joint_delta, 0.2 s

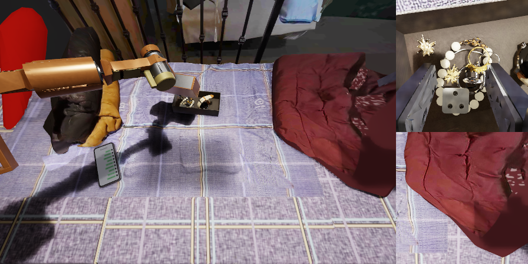R joints 158 -68 -64 -115 15 127 -4, 428 -460 327, 28 0 -96, 2 -100 1, 84. L joints -4 88 -24 -44 -31 53 -48, 597 59 75, 34 -19 -92, -29 -95 9, 27. Camera 170 2 586, 45 0 -89, 0 -100 0

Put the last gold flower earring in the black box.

R501502502502501501498500 L496480490411519572467499
